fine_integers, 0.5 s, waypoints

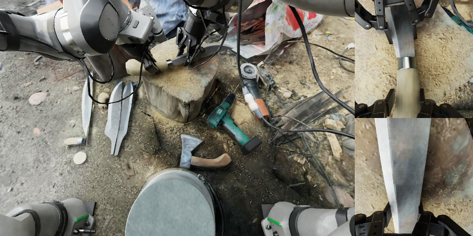R 558 -12 207, -18 30 -94, -84 -54 -1, 44. L 506 88 222, 13 -34 -93, -93 -36 0, 42. Camera 70 -1 711, 43 1 -90, 2 -100 0
55787,-1197,20703,-25670,14022,4634,4403,50634,8787,22229,23882,-16329,4499,4237

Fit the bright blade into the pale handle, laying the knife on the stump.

56044,-342,20572,-25613,13847,4835,6084,51085,9046,21929,24105,-16257,4260,6066
